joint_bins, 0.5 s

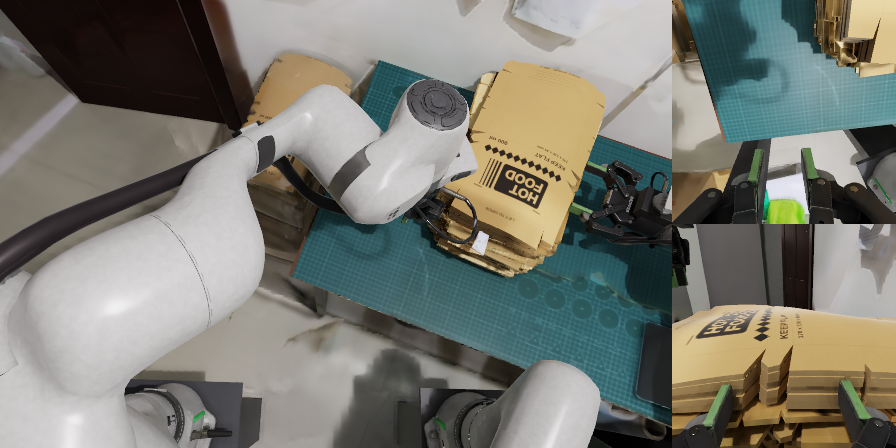R joints 62 -76 -109 -123 13 114 -114, 461 -481 198, 42 91 0, 91 -42 1, 91. L joints -31 3 -19 -115 1 117 -23, 368 -120 271, 0 1 -100, -42 -91 0, 36. Camera 80 -15 1073, 31 0 -95, 3 -100 1

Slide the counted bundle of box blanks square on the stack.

128 128 128 128 128 128 128 255 128 128 128 128 128 128 128 102
